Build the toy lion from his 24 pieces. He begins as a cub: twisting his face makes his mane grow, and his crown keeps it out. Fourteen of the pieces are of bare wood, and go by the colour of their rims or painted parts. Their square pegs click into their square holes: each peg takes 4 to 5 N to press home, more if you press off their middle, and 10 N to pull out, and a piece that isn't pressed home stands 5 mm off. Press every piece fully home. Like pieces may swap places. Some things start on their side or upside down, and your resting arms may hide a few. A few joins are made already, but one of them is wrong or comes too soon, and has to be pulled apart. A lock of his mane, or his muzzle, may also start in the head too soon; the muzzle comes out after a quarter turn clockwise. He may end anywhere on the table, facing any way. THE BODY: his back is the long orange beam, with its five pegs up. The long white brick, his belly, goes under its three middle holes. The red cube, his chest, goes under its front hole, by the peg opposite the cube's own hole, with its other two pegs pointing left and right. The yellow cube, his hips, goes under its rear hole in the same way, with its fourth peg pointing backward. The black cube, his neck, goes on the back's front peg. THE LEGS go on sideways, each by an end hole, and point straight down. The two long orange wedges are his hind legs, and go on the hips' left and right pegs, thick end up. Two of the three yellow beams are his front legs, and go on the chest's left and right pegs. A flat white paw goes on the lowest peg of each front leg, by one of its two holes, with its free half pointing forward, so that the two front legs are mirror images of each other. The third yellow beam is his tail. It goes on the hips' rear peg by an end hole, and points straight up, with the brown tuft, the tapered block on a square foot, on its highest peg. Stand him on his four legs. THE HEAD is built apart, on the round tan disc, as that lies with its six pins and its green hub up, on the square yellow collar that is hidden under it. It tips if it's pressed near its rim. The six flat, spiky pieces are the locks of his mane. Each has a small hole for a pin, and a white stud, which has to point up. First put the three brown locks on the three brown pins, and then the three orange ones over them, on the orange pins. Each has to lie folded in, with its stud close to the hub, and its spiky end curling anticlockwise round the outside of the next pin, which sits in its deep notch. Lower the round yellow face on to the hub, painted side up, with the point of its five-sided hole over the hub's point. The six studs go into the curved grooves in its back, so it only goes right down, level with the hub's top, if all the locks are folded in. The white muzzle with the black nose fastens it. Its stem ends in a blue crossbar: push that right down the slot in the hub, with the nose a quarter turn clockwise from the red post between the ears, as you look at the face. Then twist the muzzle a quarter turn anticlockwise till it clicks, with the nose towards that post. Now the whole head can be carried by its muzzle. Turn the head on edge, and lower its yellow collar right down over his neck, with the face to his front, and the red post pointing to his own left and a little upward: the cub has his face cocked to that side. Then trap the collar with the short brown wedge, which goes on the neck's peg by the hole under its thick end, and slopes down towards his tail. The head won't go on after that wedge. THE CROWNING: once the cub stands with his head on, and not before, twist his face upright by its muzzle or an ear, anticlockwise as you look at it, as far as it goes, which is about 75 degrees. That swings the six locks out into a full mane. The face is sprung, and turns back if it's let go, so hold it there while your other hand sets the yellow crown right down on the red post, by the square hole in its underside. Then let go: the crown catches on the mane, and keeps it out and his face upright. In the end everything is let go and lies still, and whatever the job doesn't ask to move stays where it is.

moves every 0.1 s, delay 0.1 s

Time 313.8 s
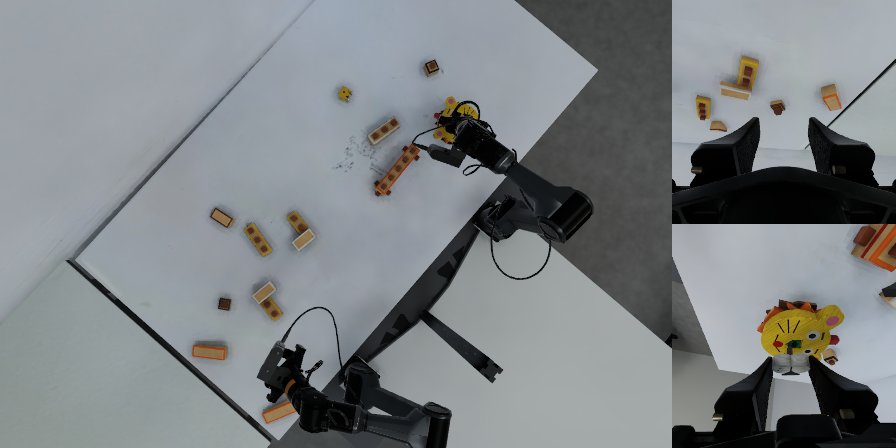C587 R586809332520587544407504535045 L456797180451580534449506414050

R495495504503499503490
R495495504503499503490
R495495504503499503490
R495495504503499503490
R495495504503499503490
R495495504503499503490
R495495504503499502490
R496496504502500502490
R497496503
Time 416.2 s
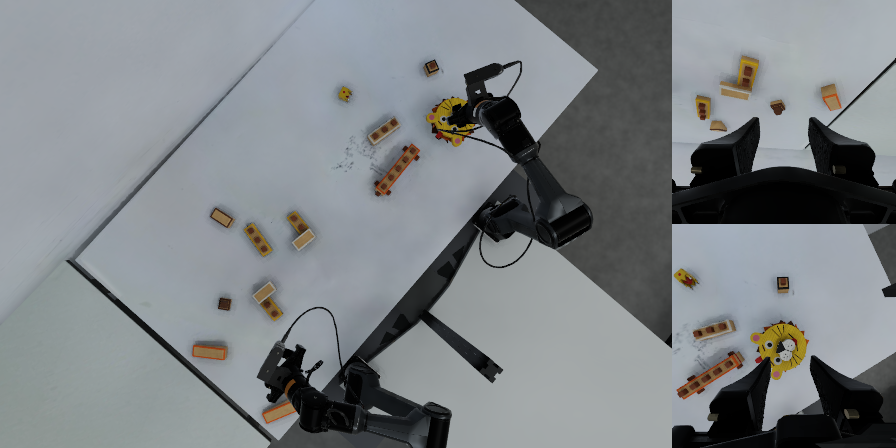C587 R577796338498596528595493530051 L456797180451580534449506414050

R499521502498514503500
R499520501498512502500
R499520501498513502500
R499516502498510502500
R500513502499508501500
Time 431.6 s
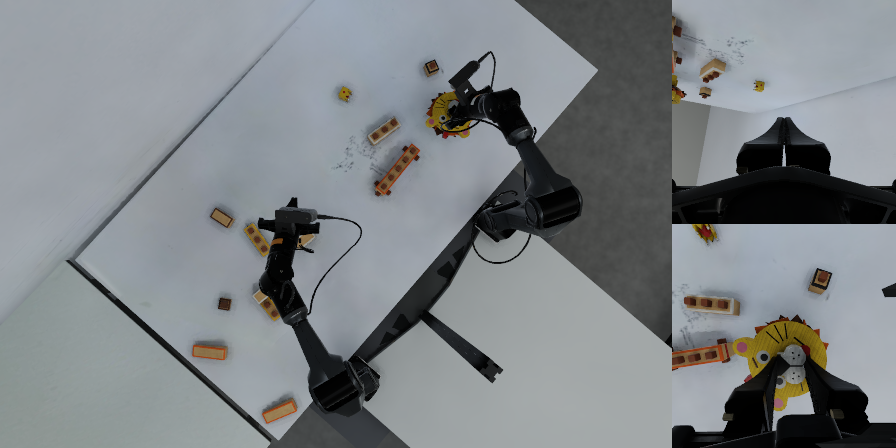C587 R575812341483597517574501567034 L471789284517557580401512512000

L533503533505509499500
L535504532505509499500
L535504531504509499500
L536504530504509499500
L538505529504509499500
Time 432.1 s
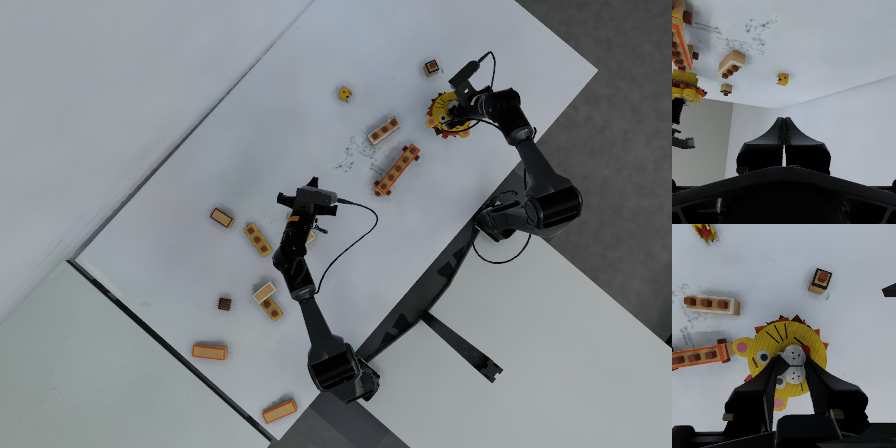C587 R575812341483597517574501567034 L484792297528553580404511526000

L538505527504509499500
L540506526504509499500
L540506524504509499500
L540506523504508499500
L542506522504508499500
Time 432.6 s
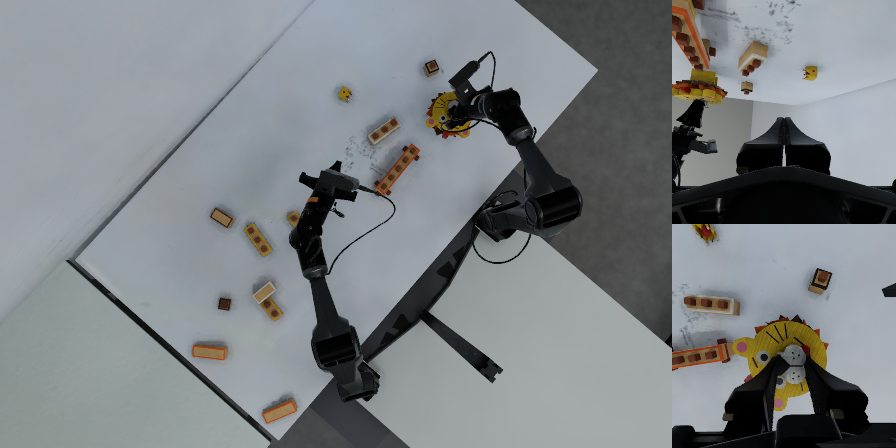C587 R575812341483597517574501567034 L499795308538550578408510538000

L543507521504508499500
L543507519504508499500
L543507517504508499500
L544507516504508499500
L544507515504507498500
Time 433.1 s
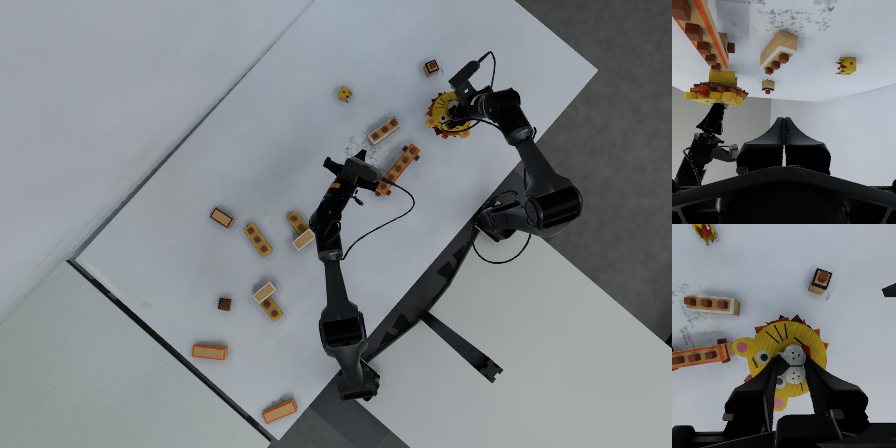C587 R575812341483597517574501567034 L516800316547546575413508549000

L545508513503507498500
L545509512503507498500
L545508511503508499500
L545509509503508499500
L546509508503507498500
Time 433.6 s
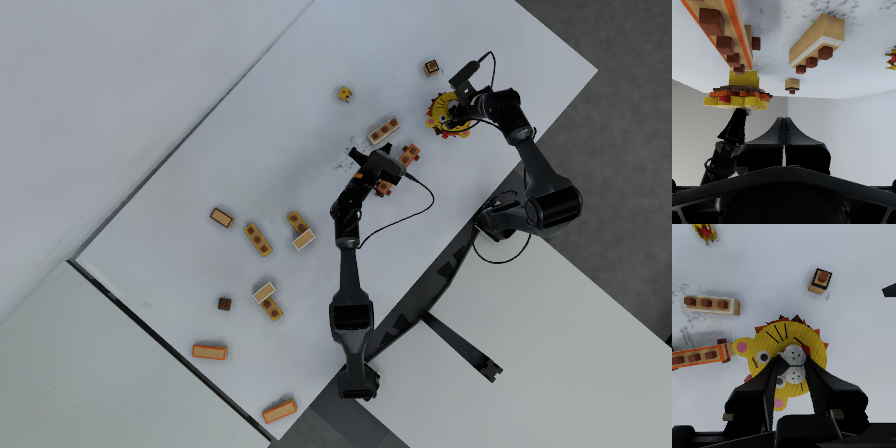C587 R575812341483597517574501567034 L533805321555543572419507558000

L546509506503507498500
L544508506503506498500
L539507505503506499500
L532505505502504499500
L527504504502503499500
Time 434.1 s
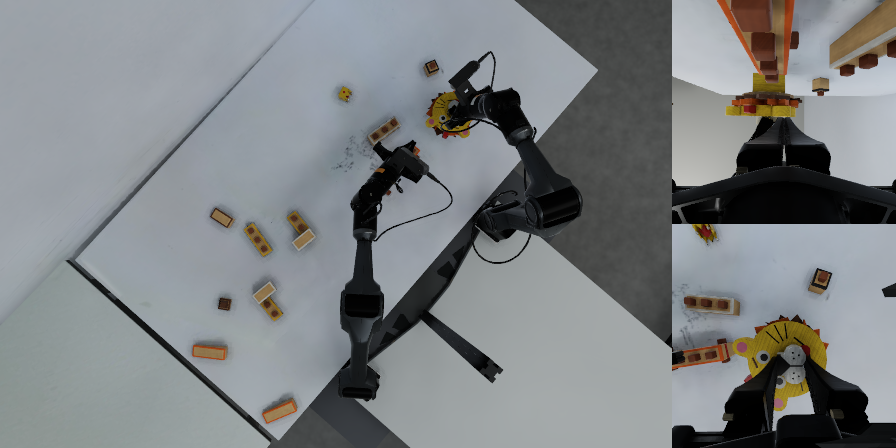C587 R575812341483597517574501567034 L549810324561541568424505565000

L520501503501502498500
L516501503
L514500504
L513501504500501499500
L513501504
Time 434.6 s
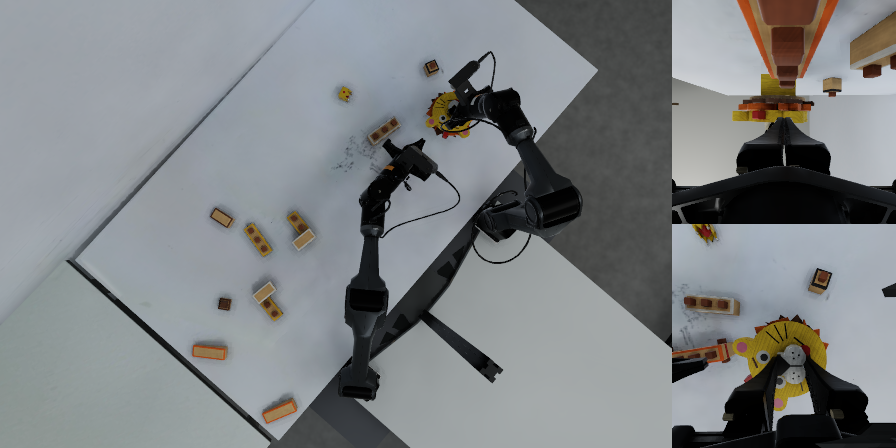C587 R575812341483597517574501567034 L556812326563539567426505567000

L513502503
L513502503
L512502502500502499500
L510501501
L507500500
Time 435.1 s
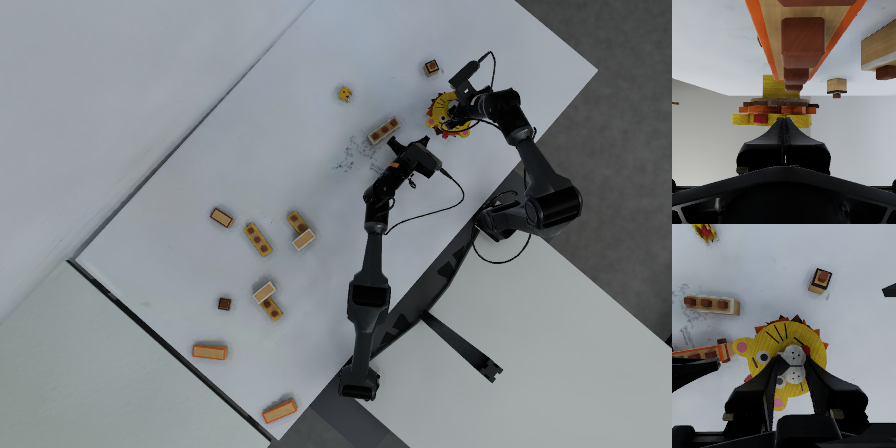C587 R575812341483597517574501567034 L558813328563539567426504567000

L506498499
L506497498
L506498498
L506498498
L506498498
L506498498
L506498498
L506498498
L506498498
L506498498
L506498498
L506498498
L505499498
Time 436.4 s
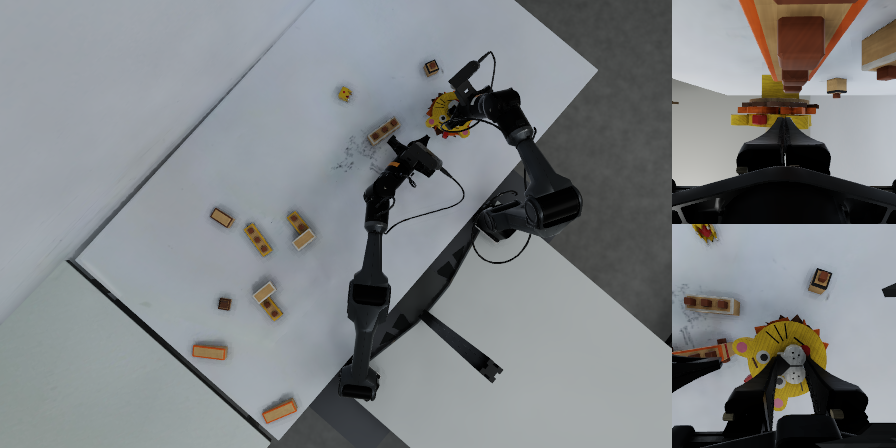C587 R575812341483597517574501567034 L558813328563539567426504567000

L504499498
L502500499
L501500499
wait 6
L501499499
L501497498
L501497498
L501497499
L501497499
L500497499
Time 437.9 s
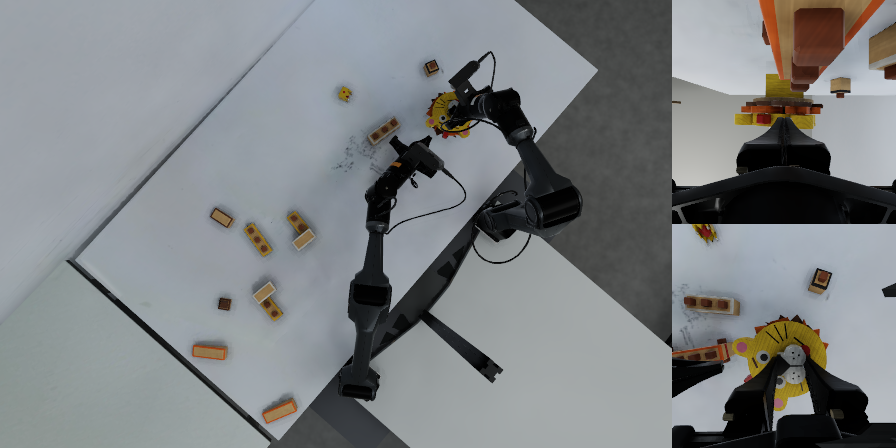C587 R575812341483597517574501567034 L560813328564539566427505568000

L500497499
L500497499
L500497499
L500497499
L500497499
L500497499
L500497499
L500498500
hold
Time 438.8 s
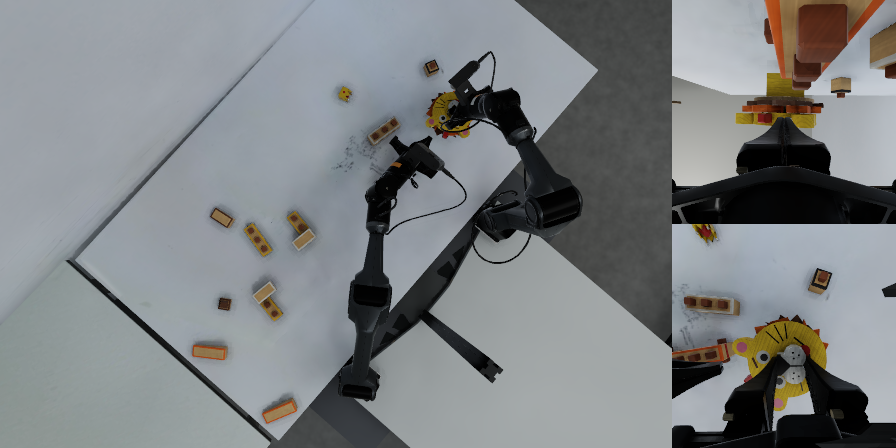C587 R575812341483597517574501567034 L560813327564539566427505568000

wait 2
L505499504
L508499508501501500500
L508500508
L508504507
L507506507
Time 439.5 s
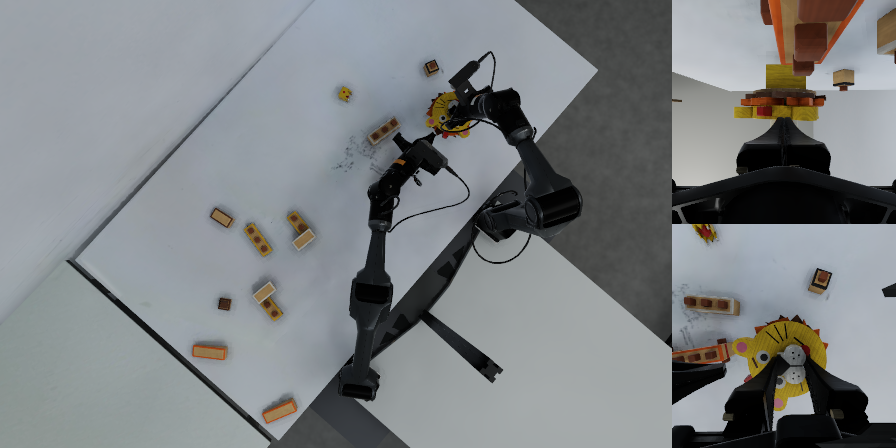C587 R575812341483597517574501567034 L562811330565538566427504569000

L506505508
L505504506
L504506505
L504507505
L503508506
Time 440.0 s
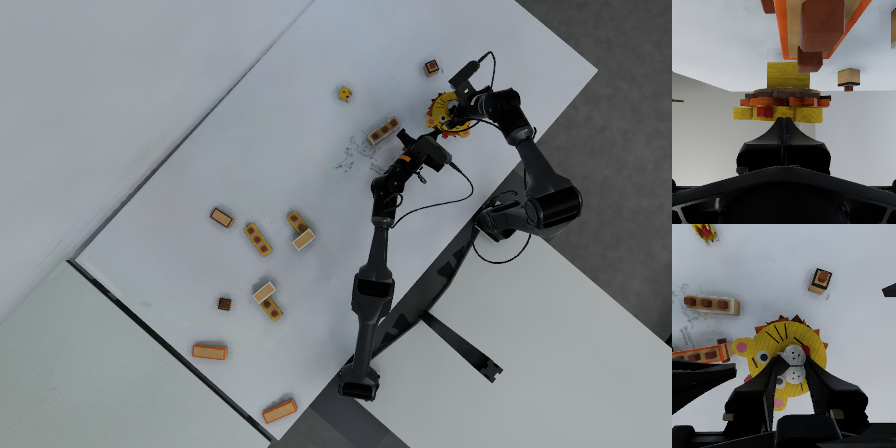C587 R575812341483597517574501567034 L565811332565538565428504569000

L504508506
L502507504
L501506502
L500505501
L500504501
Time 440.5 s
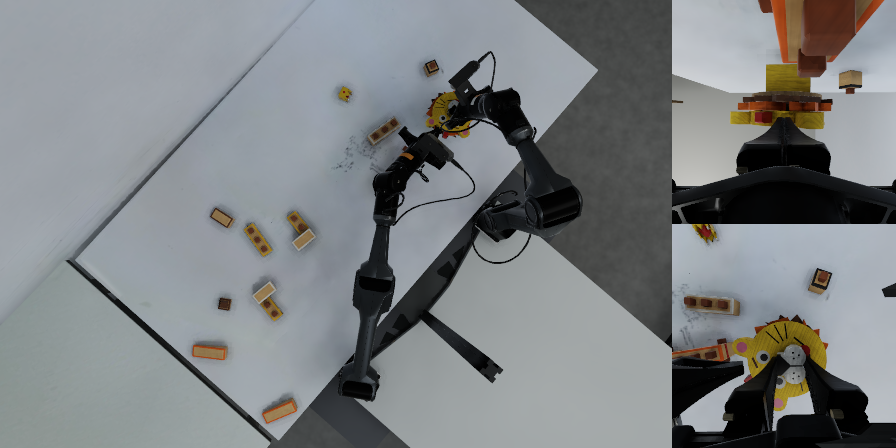C587 R575812341483597517574501567034 L566812333565539565428504569000

L500504501
L500504501
L499504501
L499504501
L499504501
L499505501
L499504501
L499504501
L499504501
L499505501
L499504501
L499504501
L499504501
L499504501
L499504501
L499504501
L499503501
L499502501
L499502501
hold
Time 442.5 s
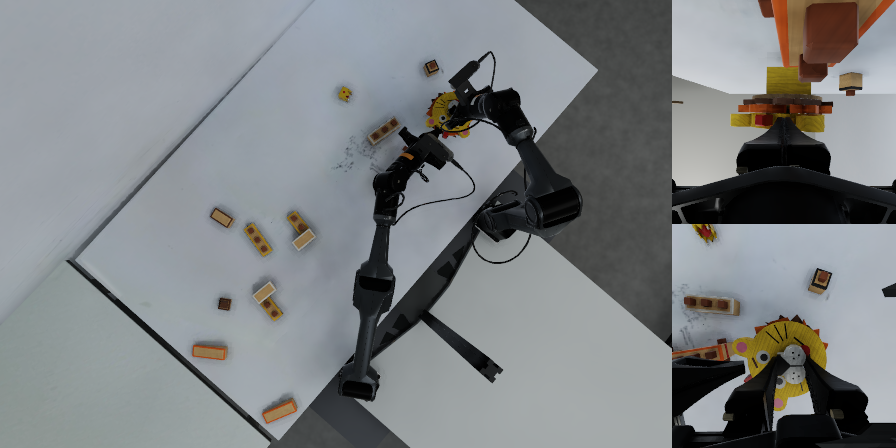C587 R575812341483597517574501567034 L566813333565539565428505569000

hold
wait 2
R499498502501494500490
R498496504502487501490
R497497503502481500490
R498498500501479500490
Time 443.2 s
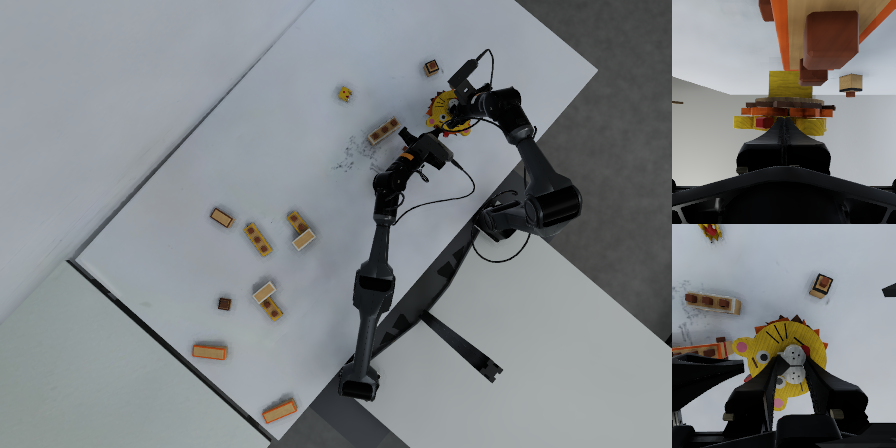C587 R574812342482597518569500573034 L566814333565539565428505569000

R498500498499479499490
R499501497499479499490
R498501497499479499490
R498501496499479500490
R498500496498478500490
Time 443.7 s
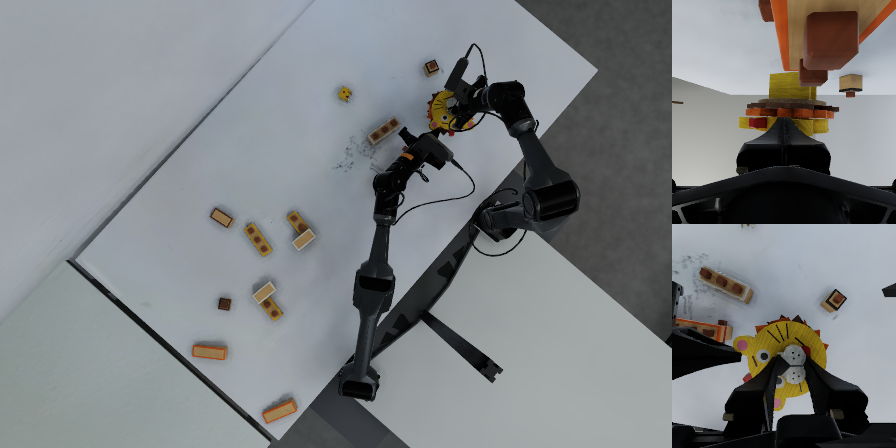C587 R574811342479597514545497589034 L566814333565539565428505569000

R499500495498478500490
R499501495498478500490
R498501495498479500490
R498501494498479500490
R498500494498479500490
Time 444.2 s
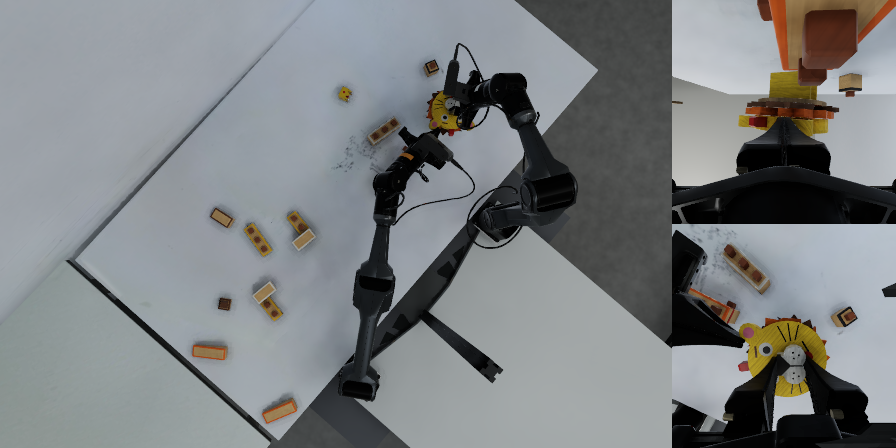C587 R574812342477597507517497598034 L566814333565539565428505569000

R499500494498485500490
R499500494497492500490
R499500494497497501490
R499500495497498501490
R499500495498498501490
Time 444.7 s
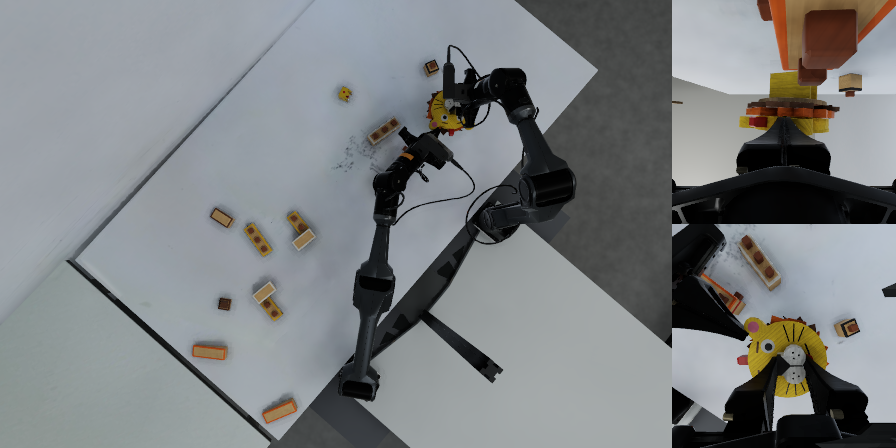C587 R574811342477597504503496600034 L566814333565539565428505569000

R499500495
R499500495
R499500495
R499500495
R500500495
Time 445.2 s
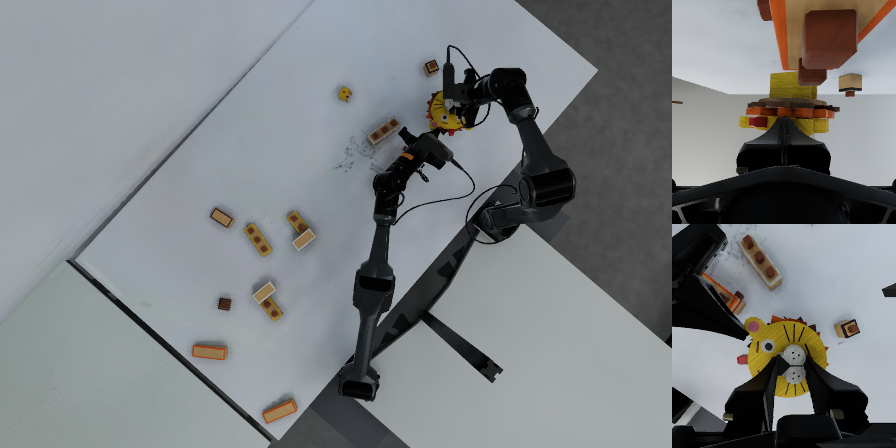C587 R574811342477597504501496600034 L566814333565539565428505569000

R500500496
R500501498
R500501498
hold
R500501498
R500501498
R500501498
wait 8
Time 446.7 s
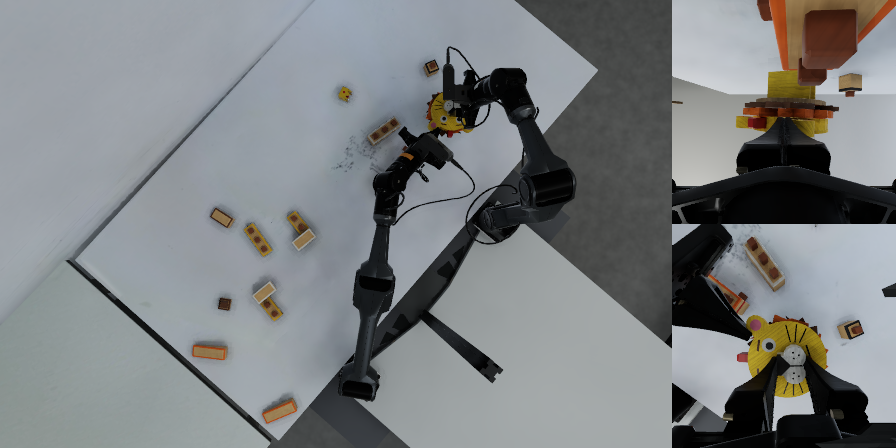C587 R574812341476597502501498600034 L566814333565539565428505569000

hold
R504500500500504500490 L496496496
R507501500500507500490 L492492493
R510502500500510500490 L489488490
R511502501500511500490 L488483490
R512502501500511500490 L487483489
R512502502500511500490 L489484489
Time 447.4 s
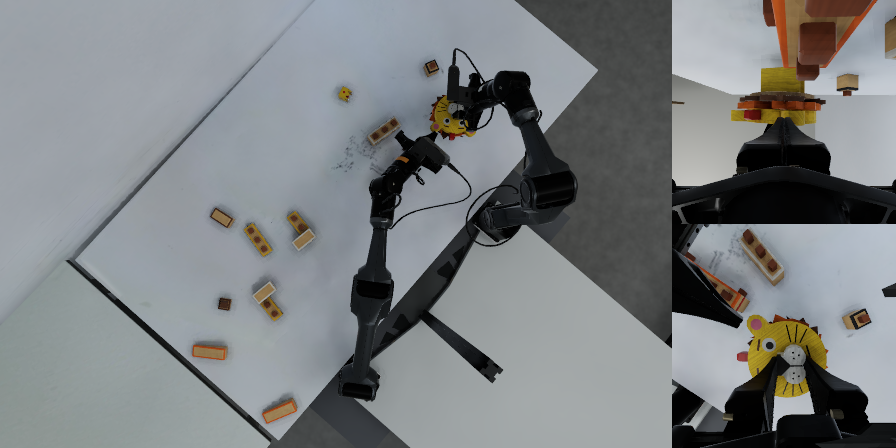C587 R577813339477597501509501600034 L563811330565540565428505569000

R508501503501508500490 L493488492
R507501503501508500490 L495490493
R507501503501507500490 L495491492
R507501503501507500490 L495492492
R506500503501506499490 L495492494
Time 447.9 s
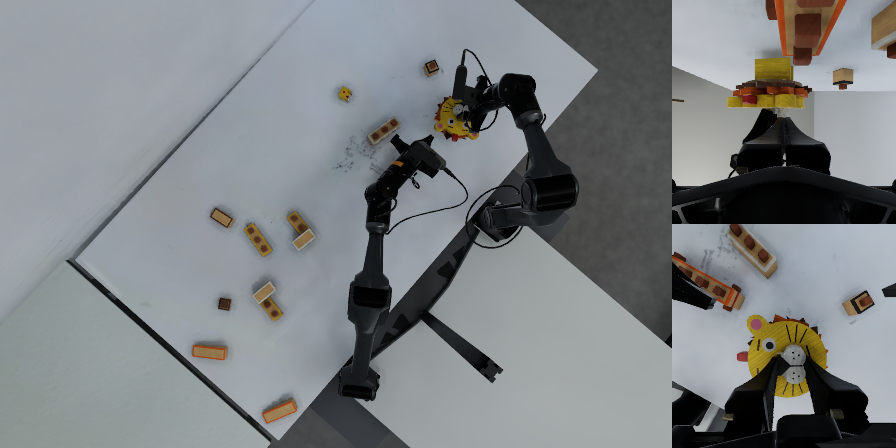C587 R581814339477597502518503598034 L560808327565539565428505569000

R503501504502504500490 L497493496
R500503504502503500490 L499495498
R500504504 L500496498
R500504504 L500497498
R499504504 L500497498
